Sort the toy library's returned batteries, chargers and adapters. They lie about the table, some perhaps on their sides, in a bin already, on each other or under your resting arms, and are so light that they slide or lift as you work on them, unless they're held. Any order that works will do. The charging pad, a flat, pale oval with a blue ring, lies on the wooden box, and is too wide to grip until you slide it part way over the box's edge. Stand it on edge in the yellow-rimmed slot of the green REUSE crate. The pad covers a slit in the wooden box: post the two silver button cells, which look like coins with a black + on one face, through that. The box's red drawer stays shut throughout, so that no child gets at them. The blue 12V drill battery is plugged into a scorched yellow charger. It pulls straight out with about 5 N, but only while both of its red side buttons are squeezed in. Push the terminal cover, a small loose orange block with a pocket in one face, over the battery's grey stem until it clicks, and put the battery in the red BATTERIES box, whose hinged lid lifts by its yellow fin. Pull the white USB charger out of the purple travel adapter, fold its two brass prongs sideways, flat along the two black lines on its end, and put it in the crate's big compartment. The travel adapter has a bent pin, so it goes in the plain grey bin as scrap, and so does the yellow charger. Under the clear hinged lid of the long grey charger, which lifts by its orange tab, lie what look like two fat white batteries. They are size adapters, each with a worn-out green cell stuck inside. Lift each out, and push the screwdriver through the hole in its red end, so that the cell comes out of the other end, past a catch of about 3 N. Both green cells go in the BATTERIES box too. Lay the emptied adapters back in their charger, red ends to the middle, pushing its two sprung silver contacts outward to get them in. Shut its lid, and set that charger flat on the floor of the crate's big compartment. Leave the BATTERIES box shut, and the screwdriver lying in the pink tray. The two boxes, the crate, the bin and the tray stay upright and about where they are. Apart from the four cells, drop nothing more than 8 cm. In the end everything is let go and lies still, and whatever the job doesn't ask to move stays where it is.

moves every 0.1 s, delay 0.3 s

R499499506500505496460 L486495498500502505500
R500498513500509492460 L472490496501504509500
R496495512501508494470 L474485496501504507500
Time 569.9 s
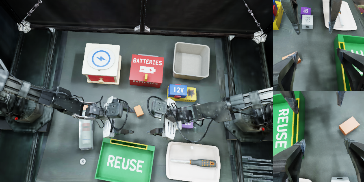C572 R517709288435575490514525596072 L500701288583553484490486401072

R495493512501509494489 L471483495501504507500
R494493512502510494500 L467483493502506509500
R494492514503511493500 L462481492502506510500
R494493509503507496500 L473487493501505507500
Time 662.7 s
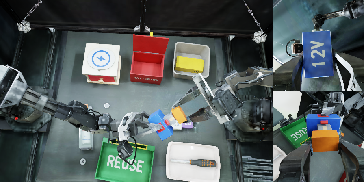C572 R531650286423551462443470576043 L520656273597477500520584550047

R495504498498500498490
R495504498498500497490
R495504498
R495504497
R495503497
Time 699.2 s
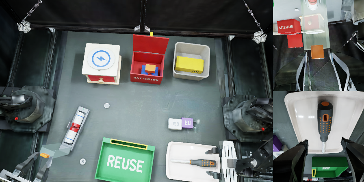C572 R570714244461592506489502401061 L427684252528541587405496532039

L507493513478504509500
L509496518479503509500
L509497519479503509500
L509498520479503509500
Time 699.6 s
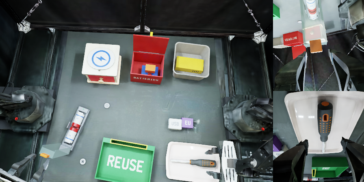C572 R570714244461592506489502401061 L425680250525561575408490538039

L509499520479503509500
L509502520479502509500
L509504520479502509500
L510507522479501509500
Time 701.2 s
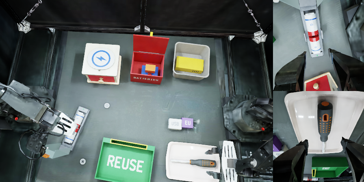C572 R570714244461592506489502401061 L436696280493600503411493545039

L505514510496496501500
L503513507497497501500
L503513505497499501500
L504514507
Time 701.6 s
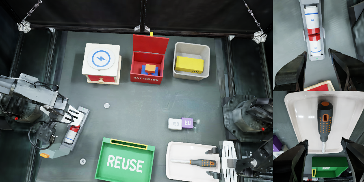C572 R570714244461592506489502401061 L439703285492599493408495540039

L504512506499498500500
L503510505499498500500
L502509505499499501500
L503509504498499501500
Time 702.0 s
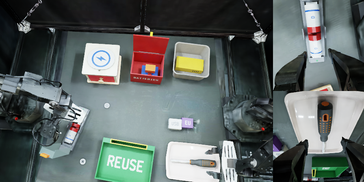C572 R570714244461592506489502401061 L439707287491599490408496539039

L503509505
L502507504
L501504503
L501502502
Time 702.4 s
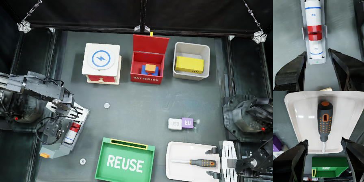C572 R570714244461592506489502401061 L440710288490599488407496537039

L501501502
L501501502
L501502502
L501501502
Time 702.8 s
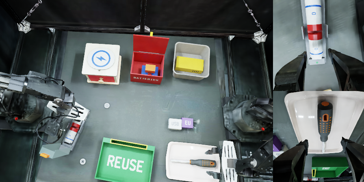C572 R570714244461592506489502401061 L440711289491599487407496537039

L501501501
L502501501
L501501501
hold
hold
hold
L502500501
L501500501
L501500501
hold
L501500501
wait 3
R497507499500500500488 L501509500500500500507
R494515498500501500488 L502517500500499500507
R494518499501501500492 L500522500
R496518500 L498521499
R498512501 L497514499
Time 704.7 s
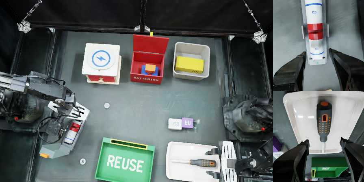C572 R570715244461592506489502401054 L441713289490599487407496537044

R499510501 L498511500
R499510502 L498511500
R499510502 L498511500
R499508502 L498509500
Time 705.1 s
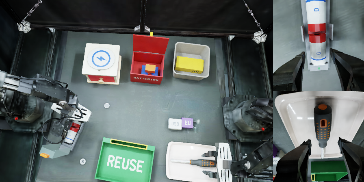C572 R568720243461592506488502401049 L441719289491599487407496536046

R499508502 L498505499
R499508501 L497503499
R499509502 L497501499
R499508502 L497501499
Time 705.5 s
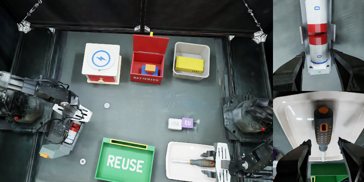C572 R568723243461592506488502401049 L441722289491599487407496536046

R499506502 L497501499
R500504502 L497501499
R500502502 L497501499
R500501502 L498500499
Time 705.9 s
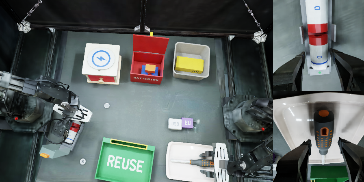C572 R568725243461592506488502401049 L441723289491599487407496536046

R500502502 L498500499
R500502502 L498500499
R500502502 L498500499
R500501502 L498501499
R501501502 L498500499
R501502503
R500501502
R501501502
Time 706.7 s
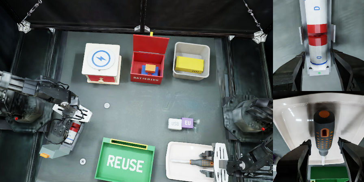C572 R567726243461592506488502401049 L441723289491599487407496536046

R501501502
R500501502
R500501502
R500501502
hold
hold
R501501502
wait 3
R500500500500500500466 L500501500500500500474
R500500500500500500466 L500500500500501500474
R500500500500500500479 L500500500500500500485
R500500500500500500487 L501500500500500500489
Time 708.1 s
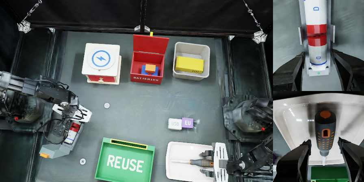C572 R567726244461592507488502401043 L441723289490599487407496536041

R500500500500500500487 L501500500500500500489
R500500500500500500487 L501500500500500500489
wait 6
R500487500 L500491501
R500473500 L500483502
R492459501497504502490 L502470501
R484452501494508504490 L504461501
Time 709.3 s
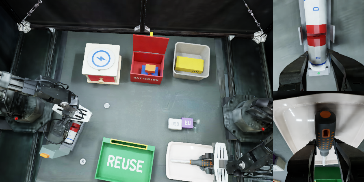C572 R568726244462592507488503401030 L440723289490599487407495536032

R478459504492512505490 L513460507498499496490
R474468505492514506490 L521462513497499495490
R475476504492513506490 L525467516496498494490
R475480504492513506490 L529474519495498494490
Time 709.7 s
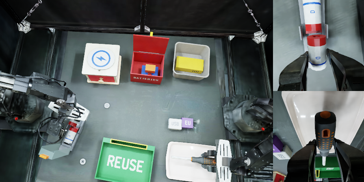C572 R566716246461592508484502401030 L439715289488598487407494537032

R475482504492513506490 L533480522494498493490
R474483505492513506490 L536485525494497493490
R479485501494508505490 L527489518496497495490
R479485501494508505490 L527489518495497495490
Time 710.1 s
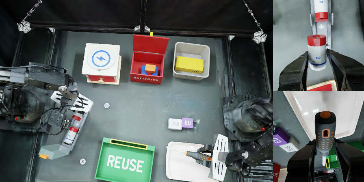C572 R558708251458590509467494406030 L447703295494598481407501536032

R477484502493510506490 L531487520494498494490
R474482504492512506490 L535486526493497493490
R480485502494509505490 L527489520495497494490
R479484502494509506490 L527489519496497494490
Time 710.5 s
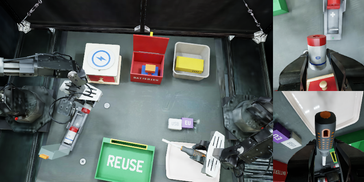C572 R552706254456589509456488411030 L457700301500597475406509534032

R477484502493510506490 L531487521495498494490
R474482505492512506490 L535485526494497493490
R479485503494509505490 L526488520495497494490
R479486502494509505490 L526487520495497494490
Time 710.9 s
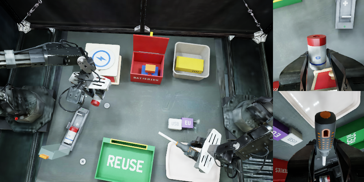C572 R547703258453588510446481418030 L466697308506595468406516531032

R477486503494511506490 L531485521495498493490
R474484505493513506490 L535485526494497493490
R479486503495509505490 L526487520496498494490
R478486503495508505490 L526487520496498494490
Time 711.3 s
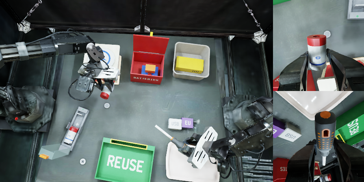C572 R541700261451586511437474427030 L475693315512592462407524527032

R476485504494510506490 L530484522495498493490
R473484506493512506490 L535483526494497492490
R479486504494509505490 L526485521496497494490
R479485503494509506490 L526485520495498494490
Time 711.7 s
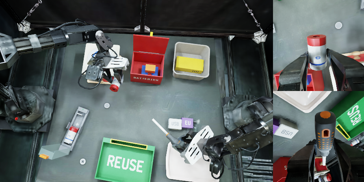C572 R536697264450585513430469435030 L483691321517589457407529524032

R476484504493511506490 L530484522494498493490
R472482506493513507490 L534482527494498492490
R467480510492516507490 L528495523496498493490
R464479511491518508490 L520508516497498494490
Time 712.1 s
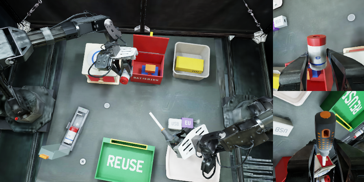C572 R530695268448584515424461448030 L494687329523584451409536519032

R462477513490519509490 L512507509499499496490
R461477514491519509490 L507498505500499496490
R461476514491520509490 L505491504501499496490
R461476514490520509490 L504490504501499497490
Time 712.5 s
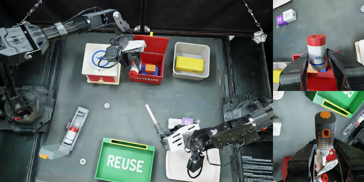C572 R521691273446582518418453468030 L501690335528580446410541515032

R461475514490520509490 L504490503501499497490
R461475515490520509490 L503490503
R461474515491520509490 L503490504501499498490
R461474515491520509490 L503491503
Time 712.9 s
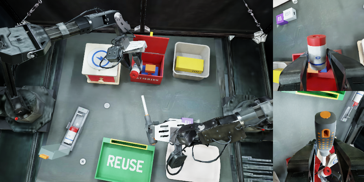C572 R510686280445580524417444495030 L502691335528579446411542515032

R462473515491520510490 L503491503
R464473514491518510490 L503491504501499497490
R473476509493512508490 L503490503501499497490
R479481511495510507490 L503491503
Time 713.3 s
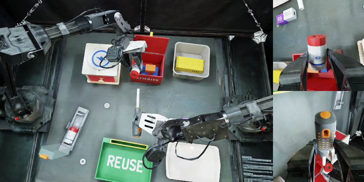C572 R499681287446579530423439521030 L502691335528579446411542515032

R483483513495509506490 L503491503
R484483514495508506490 L503491503
R486482513496507506490 L503490504
R490485510497505506490 L502490503
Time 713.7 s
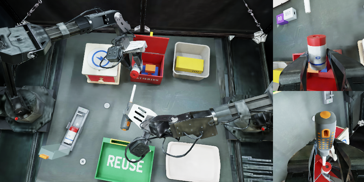C572 R492679292447578533431438537030 L502691335529579446411543515032

R493485507498503505490 L502490503
R494487506498501505490 L502490503
R495488508498501505490 L502490503
R496488508499501504490 L502490503
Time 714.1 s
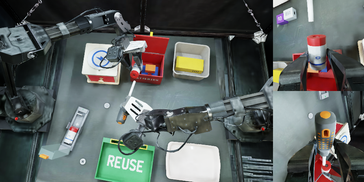C572 R490678297448578535435437543030 L502691335529579446411543515032

R497489507499501504490 L502490503
R498488503499500504490 L502490503
R498488501499500504490 L502490503
R498487500499500503490 L502491502
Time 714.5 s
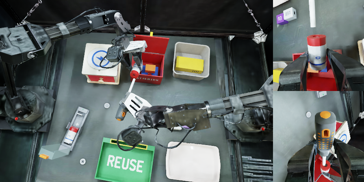C572 R490678300447578535437437545030 L502691335529579446411543515032

R497485499499500504490 L502492502
R497485499499500504490 L502492501
R497485499499500504490 L502492501
R497486500499500504490 L502492501
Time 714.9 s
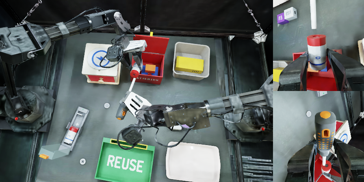C572 R490679301448578535436437545030 L502690336529579446411543514032

R497486499499500504490 L502492501
R497486500499500504490 L501494501
R497485500499500504490 L501496501
R497486500499500504490
R497485499499500504490
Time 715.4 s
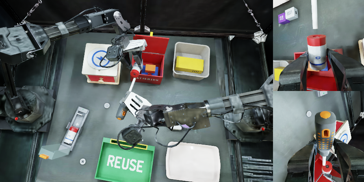C572 R490679301448578535436437545030 L503689336530579446411544514032

R496485500500500504490
R497485500499500504490
R497485499499500504490
R497485499499500504490
R497485500500500504490
R497485499499500504490
R497485499500500504490
R497485499499500504490
R497486499499500504490
R496485499499500504490
R497486499499500504490
R496485499499500504490
R497485499499500504490
R497485499499500504490 L501502498
R496485499499500504490 L502506497
R496485499499500504490 L502506497
R496485499499500504490 L502508496
R496485499499500504490 L502510496
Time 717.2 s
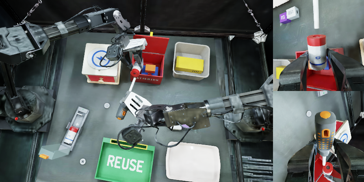C572 R490679301448578535436437545030 L503689336531579447412545514032

R496485499500500504490 L501511495
R496485499500500504490 L500510494
R496485499499500504490 L499511494499501502490
R496485499499500504490 L499511494498501502490
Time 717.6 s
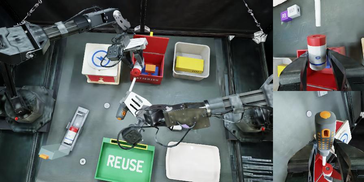C572 R490679301448578535436438545030 L504689337533579448412546514032

R496485499499500504490 L498511493498501503490
R496485499499500504490 L498510493498501503490
R497485499499500504490 L498510493499502503490
R496485499499500504490 L499510494499501503490
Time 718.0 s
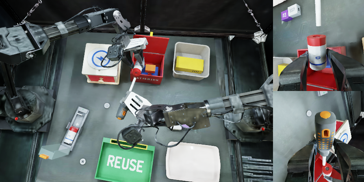C572 R490679301448578535436438545030 L504689337533579448412546514032

R496485499499500504490 L498511493499502503490
R496484499499500504490 L499510493498502502490
R496486499500500504490 L499510493498501503490
R496484499499500505490 L499510494498501503490
R496485499499500504490 L499509494
R496485499499500504490 L499511494498501502490
R496486499499500504490 L500510494
R496485499499500504490 L499510494
R496485499499500504490 L498510494499501503490
R496485499499500504490 L499510494499501503490
R496484499499500504490 L498510494499501503490
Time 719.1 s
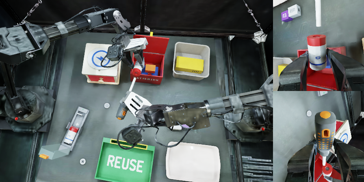C572 R490679301448578535436438545030 L504689337533579448412546514032

R496484499499500504490 L499511494499501503490
R496485500500500504490 L499510494499501502490
R496485500500500504490 L499510494499501503490
R496484499500499505490 L499510494498502503490
R496484499499500504490 L499510494499502502490
R496486499499500504490 L499510494499501502490
R496485499499500504490 L500510494
R496484499499500505490 L499510493498501503490
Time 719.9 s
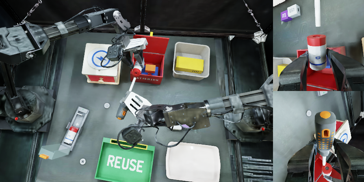C572 R490679301448578535436437545030 L504689337533579448412546514032

R496485499499500504490 L498510493498502503490
R496485499499500504490 L498510493498502503490
R496485499499500504490 L499510494499501502490
R496484499499500504490 L500509494
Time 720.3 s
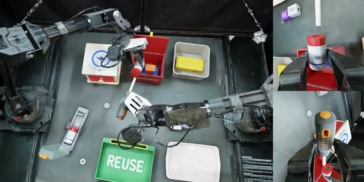C572 R490679301448578535436438545030 L504689337533579448412546514032

R496485499500500504490 L499510495
R496484499500500504490 L499509494498502503490
R496484499499500505490 L499509493498502503490
R496484499499500505490 L499509494499501502490
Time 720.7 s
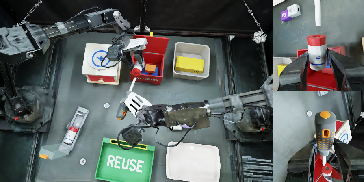C572 R490679301448578535436438545030 L504689337533579448412546514032

R496485499499500505490 L500510495
R496486499499500504490 L500509495
R497485499499500504490 L499509494499502502490
R497485499499500504490 L499509493498502502490
